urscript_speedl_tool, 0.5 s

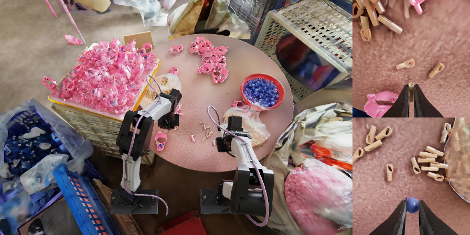R 208 928 335, -4 97 25, 99 0 13, 14. L -60 940 437, -1 100 -4, 100 1 1, 5. Camera 975, -2 88 47, 100 2 0

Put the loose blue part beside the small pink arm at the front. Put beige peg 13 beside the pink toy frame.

speedl(in_tool([0.001, -0.001, 0.000, 0.00, 0.00, 0.00]), a=5) # right
rq_move(231) # right
speedl(in_tool([0.000, 0.001, 0.000, 0.00, 0.00, 0.00]), a=5) # left
rq_move(253) # left
